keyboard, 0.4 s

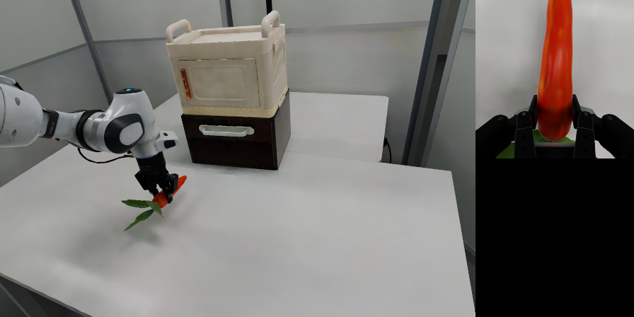R -308 594 728, 0 100 -3, 94 -1 -34, 43. Camera 667, -7 55 83, 99 13 0

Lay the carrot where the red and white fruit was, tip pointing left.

> a1 s17 q16 x40
